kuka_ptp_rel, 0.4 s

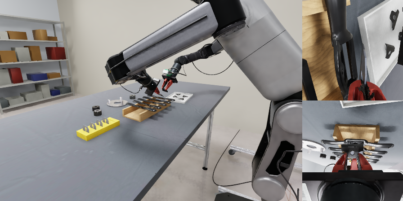R joints 17 116 -58 -1 -34 -36, 377 -209 103, 18 70 -69, -98 16 -10, 22. L joints -15 167 -86 9 35 -57, 383 -126 89, -7 -78 -62, -23 -59 78, 1. Camera -85 760 353, 48 -82 -30, -86 -51 0

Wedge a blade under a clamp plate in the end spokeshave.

R: PTP_REL {A1 -0.10, A2 0.10, A3 -0.07, A4 0.00, A5 0.09, A6 0.00}
R: GRIP(4.8)
L: PTP_REL {A1 0.79, A2 -0.13, A3 -0.33, A4 0.74, A5 -0.80, A6 0.32}
L: GRIP(0.0)
